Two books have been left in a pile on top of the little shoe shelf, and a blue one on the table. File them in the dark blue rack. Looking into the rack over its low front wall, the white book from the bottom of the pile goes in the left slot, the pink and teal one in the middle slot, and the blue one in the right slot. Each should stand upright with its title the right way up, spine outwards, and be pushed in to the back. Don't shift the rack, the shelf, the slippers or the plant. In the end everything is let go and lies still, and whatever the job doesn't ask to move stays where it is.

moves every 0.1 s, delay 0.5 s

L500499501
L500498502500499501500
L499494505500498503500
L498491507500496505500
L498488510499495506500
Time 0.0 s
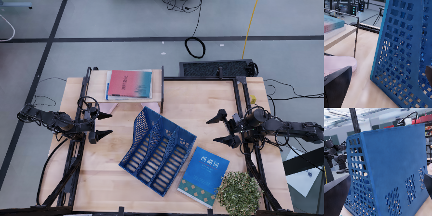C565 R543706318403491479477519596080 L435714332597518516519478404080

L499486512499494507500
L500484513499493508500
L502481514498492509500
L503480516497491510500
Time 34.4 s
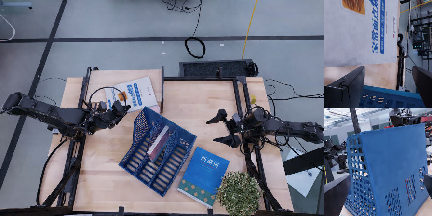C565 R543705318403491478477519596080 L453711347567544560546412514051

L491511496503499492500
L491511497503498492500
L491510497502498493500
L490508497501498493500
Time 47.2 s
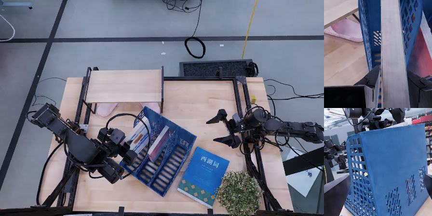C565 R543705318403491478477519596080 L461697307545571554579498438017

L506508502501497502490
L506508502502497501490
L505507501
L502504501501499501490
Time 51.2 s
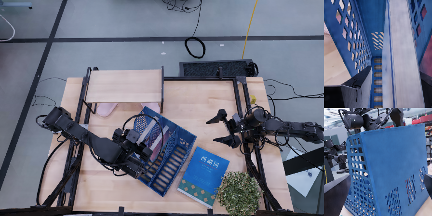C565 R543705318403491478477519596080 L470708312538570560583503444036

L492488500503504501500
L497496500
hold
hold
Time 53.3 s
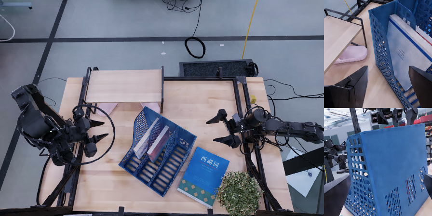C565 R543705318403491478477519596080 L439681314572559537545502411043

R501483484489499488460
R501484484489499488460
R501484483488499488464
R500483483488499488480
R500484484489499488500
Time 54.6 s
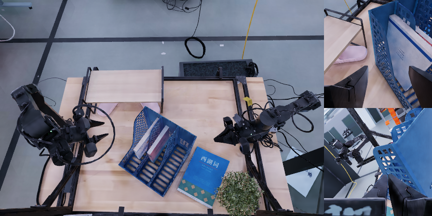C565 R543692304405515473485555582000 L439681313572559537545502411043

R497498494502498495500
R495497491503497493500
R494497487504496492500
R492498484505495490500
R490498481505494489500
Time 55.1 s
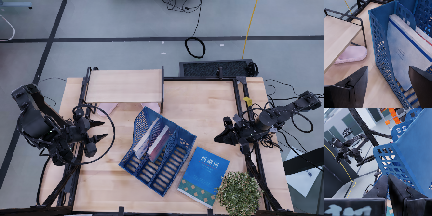C565 R543692304405516473485554583000 L439681313572559537545502411043

R488499478506493487500
R486501475507493486500
R485503473507493485500
R484507470508492484500
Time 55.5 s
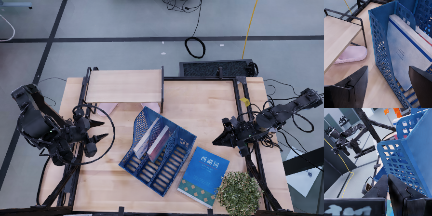C565 R541691300408526470487551585000 L439681313572559537545502411043

R484511467508492482500
R484513466508492482500
R484518465508492482500
R485522464509492482500
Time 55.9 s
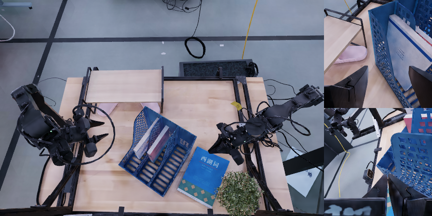C565 R535692291419546465488547588000 L439681313572559537545502411043

R486525465509493482500
R488529466508493482500
R490532467508493482500
R493534468508493483500
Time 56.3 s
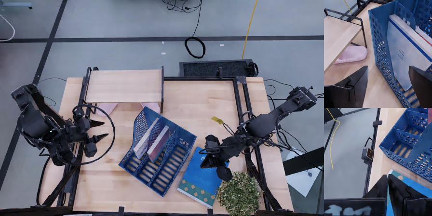C565 R528698278438569463490539591000 L439681313572559537545502411043

R496535470508494484500
R498535474507495485500
R500534477507496486500
R501532480506496488500
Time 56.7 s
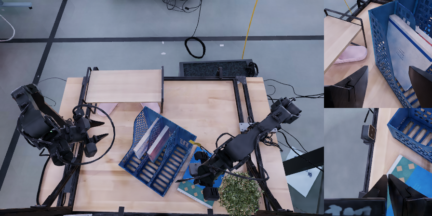C565 R522709264462586467490532594000 L439681313572559537545502411043

R503530483505497489500
R503526486504497491500
R503520490504497493500
R502515494503498495500
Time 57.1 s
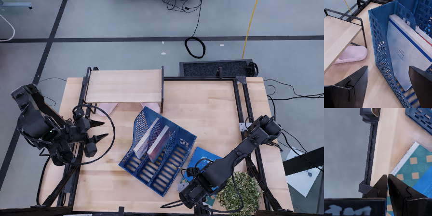C565 R521723252485595474488524596000 L439681313572559537545502411043

R502509496502499497500
R501504498
hold
hold
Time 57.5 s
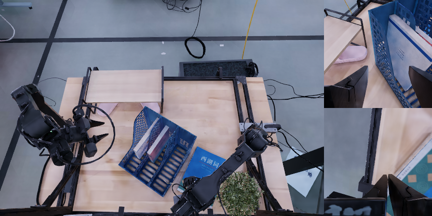C565 R522735246500598480488520597000 L439681313572559537545502411043

hold
hold
R500506501502502499500
R501512501504504498500
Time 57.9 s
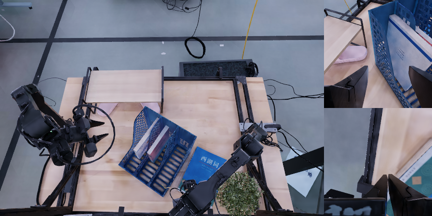C565 R522738245504598482487518597000 L439681313572559537545502411043

R503515501505504498500
R502512501504503499500
R502512501504503499500
R502514501504504498500
R503515501505505498500
R502512500504504498500
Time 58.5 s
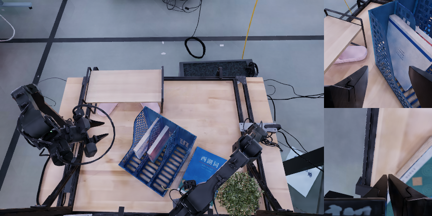C565 R523741245505599485490515598000 L439681313572559537545502411043

R502511501504502498500
R501513502504500498500
R501515501503499498500
R501515502503500498500
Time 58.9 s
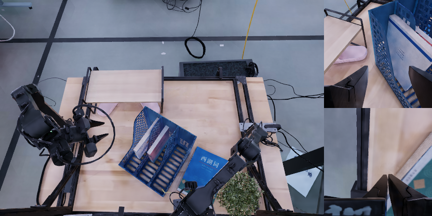C565 R524747246507599491495509599000 L439681313572559537545502411043

R501515502504500498500
R501515502504500498500
R501515501504500498500
R504509506503502499500
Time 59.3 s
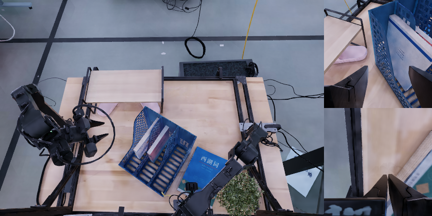C565 R524752246509599496498504600000 L439681313572559537545502411043

R507503511502504499500
R508500513501504499500
R507501514502505498500
R508502515502505498500
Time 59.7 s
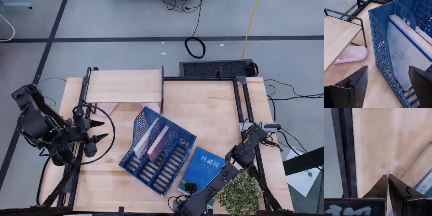C565 R525758247512599501498499600000 L439681313572559537545502411043

R506502510502504499500
R507502511502504498500
R508501512502505498500
R509501514502507498500
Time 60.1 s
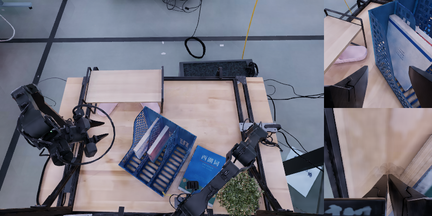C565 R527759250513599503502497600000 L439681313572559537545502411043

R509501514503507498500
R508500514503507498500
R507501511502505498500
R507501511501505498500
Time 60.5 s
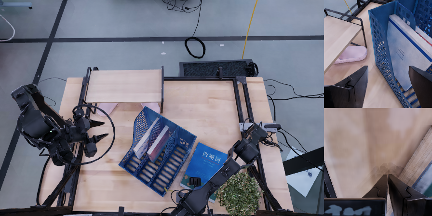C565 R530759255515599504508495600000 L439681313572559537545502411043

R508500512501506498500
R509501514502507497500
R509501514502507497500
R509501514502507498500
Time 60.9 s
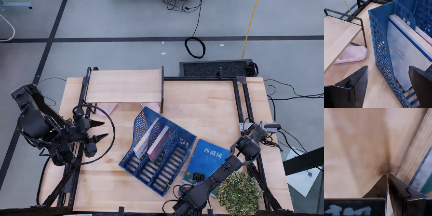C565 R533759260518598505518491598000 L439681313572559537545502411043

R506500510502505499500
R506500510500506499500
R508501512499508499500
R509501514498509500500
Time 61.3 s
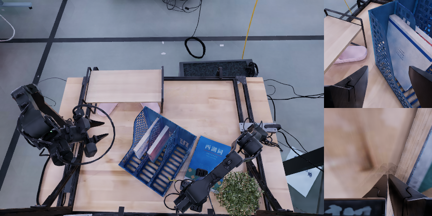C565 R536759264521598505525489596000 L439681313572559537545502411043

R509501513499509500500
R507500509499506499500
R507500509499506500500
R508501511498508501500
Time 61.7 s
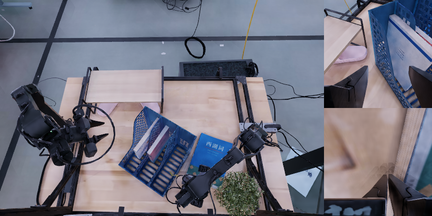C565 R538759268523597504533488594000 L439681313572559537545502411043

R510501513497510501500
R509500512497510501500
R508501510498508501500
R507501509498507501500
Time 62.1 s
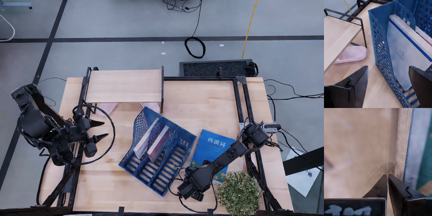C565 R541758272523597499543491590000 L439681313572559537545502411043

R508501509499507501500
R507501509499506500500
R506501508499505500500
R506501508499505500500
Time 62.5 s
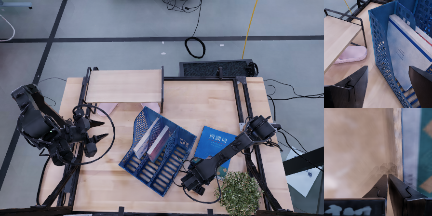C565 R544758277520598493554495584000 L439681313572559537545502411043

R505501505499504500500
R505501505500504500500
R505501505500503501500
R504501506500503500500
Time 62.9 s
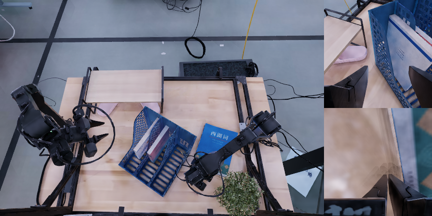C565 R547758280517598488562498579000 L439681313572559537545502411043

R504501506499503500500
R504501506500503500500
R505501505500503500500
R504501505500504500500
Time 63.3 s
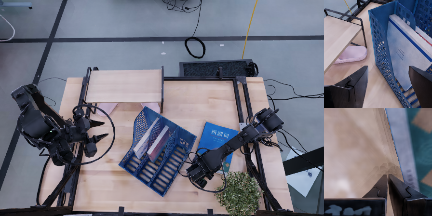C565 R548758281516598486565500576000 L439681313572559537545502411043

R504501505499504501500
R504501506500503500500
R505501506500503500500
R504501505500503500500
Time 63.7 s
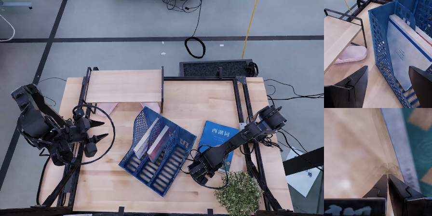C565 R549758283514598485568502573000 L439681313572559537545502411043

R504502505500503500500
R503501504
R503501503
R502501502
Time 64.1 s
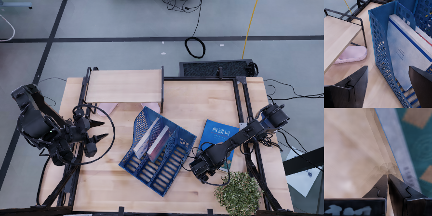C565 R550758284512598483571503570000 L439681313572559537545502411043

R502502502
R502501501
R501501501
R502502502
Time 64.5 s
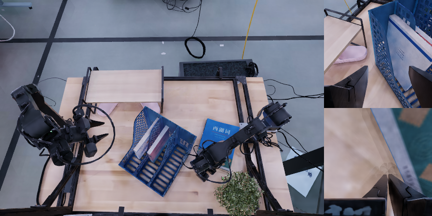C565 R551758285511598482573504568000 L439681313572559537545502411043

R501501501
R503479504499507498500
R504456507498514497500
R508465504498514497540
R512487499498511498540
R515499497498510498540
R511499498498508499540
R510499498498507499536
R512499498498508499522
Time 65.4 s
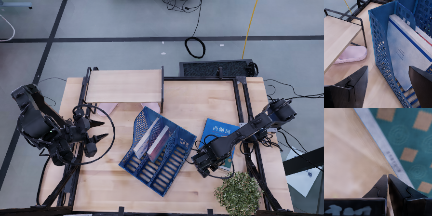C565 R553748288512597480581502559005 L439681313572559537545502411043

R514498498498510498507
R511498498498508499500
R511499498498508499500
R513499498498509498500
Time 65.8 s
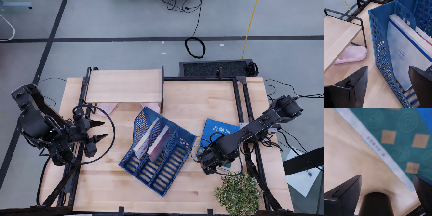C565 R558747287512597477588501548063 L439681313572559537545502411043

R514499498498510498500
R510499498498507499500
R505505499499503500500
R501511500
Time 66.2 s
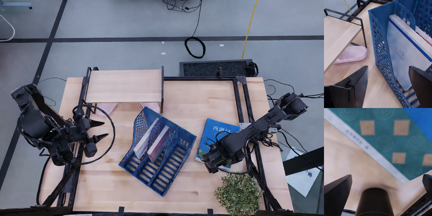C565 R563746286510596473593500536078 L439681313572559537545502411043

R499514500
R499514500
R500515499
R500515499
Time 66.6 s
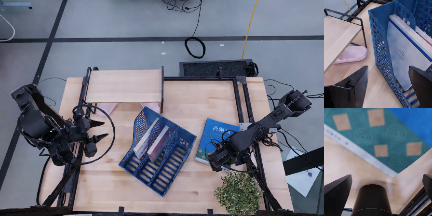C565 R568747286509595471597498526078 L439681313572559537545502411043

R500510500
R496503505
R493500509
R497500512500498500500
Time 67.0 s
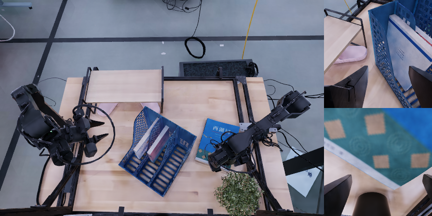C565 R568752286509595471597499526078 L439681313572559537545502411043

R502499513499497499500
R505500514499496499500
R506500515499496500500
R506500514499496500500
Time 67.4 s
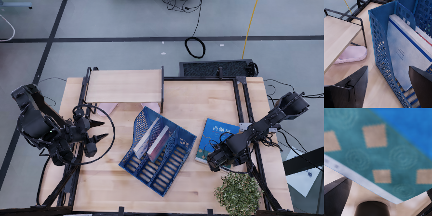C565 R567755288509595470597499526078 L439681313572559537545502411043

R506501514499496499500
R505501514499496499500
R506501515499496499500
R506500515500496499500
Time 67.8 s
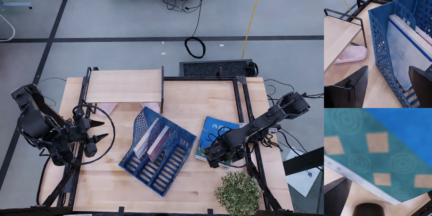C565 R567754292511594468595500531078 L439681313572559537545502411043

R505500514500496499500
R504500514499496500500
R504501515499496500500
R504501515500496500500
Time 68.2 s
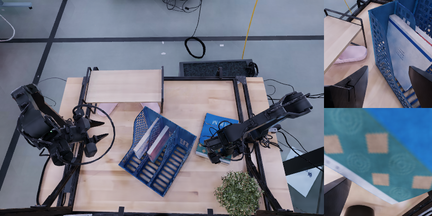C565 R569754297513593467593500536079 L439681313572559537545502411043

R504501516501496500500
R504501516501496500500
R503500511
R503500511501497500500
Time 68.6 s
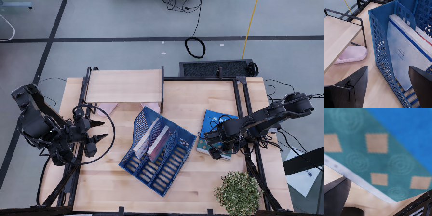C565 R571754302515593466591500541079 L439681313572559537545502411043

R502500513501497500500
R502500516502496500500
R502501516502496501500
R501501515502497501500
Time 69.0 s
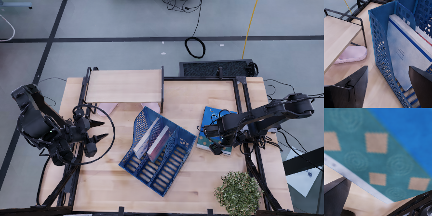C565 R572754308517593467589501546079 L439681313572559537545502411043

R501500510
R499500509503499501500
R496500510504499503500
R495500511505499503500
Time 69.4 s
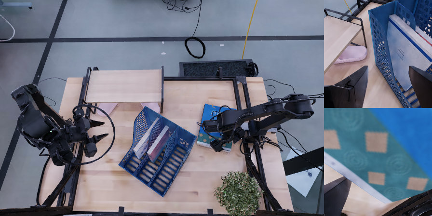C565 R573754314518593469587500550079 L439681313572559537545502411043

R495500510504499503500
R495500508504499503500
R496500508504500502500
R497500507503500502500
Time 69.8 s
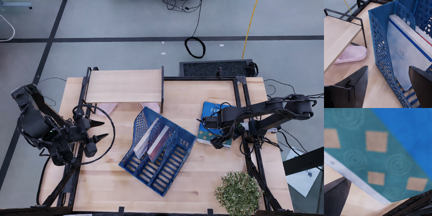C565 R574754317518594471586500552079 L439681313572559537545502411043

R496500506502500502500
R496501506503499502500
R497501506503499502500
R497501506503500502500
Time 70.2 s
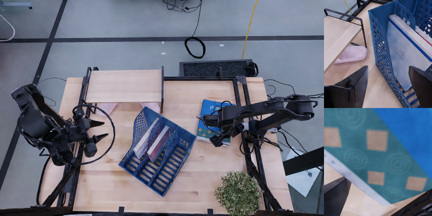C565 R573754320516596476585499553079 L439681313572559537545502411043

R497501506503500502500
R497500506503499502500
R498500506502499502500
R497501506502499502500
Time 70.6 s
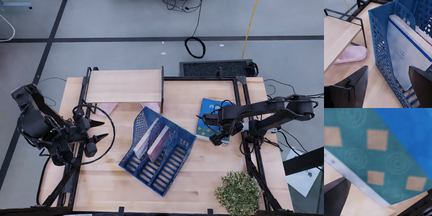C565 R572755323514597480585499553079 L439681313572559537545502411043

R497501505502500502500
R498500505503500501500
R497500505503500502500
R497500505
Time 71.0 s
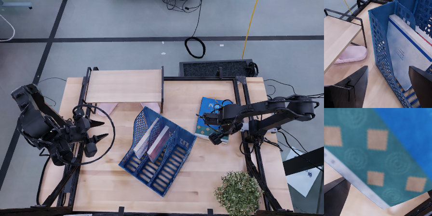C565 R571755324512598482585499553079 L439681313572559537545502411043

R498500503
R498500502
hold
hold
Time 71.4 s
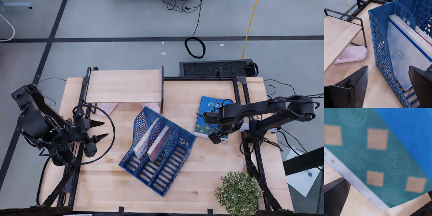C565 R570755326510598485584500554079 L439681313572559537545502411043

hold
hold
R503501501503493502500
R507501502506486504500
